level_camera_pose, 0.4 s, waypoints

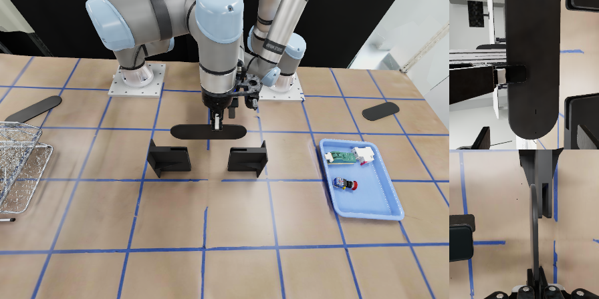R 2 453 336, 0 100 1, 2 1 -100, 7. L 54 455 393, 2 31 -95, 1 95 31, 88. Camera 709, 5 87 50, 100 -6 0
R500613334500600501502501400007 L513614348502531405501595531088

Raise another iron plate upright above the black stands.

R501618329500600501502501400000 L563618350503578437498563578088
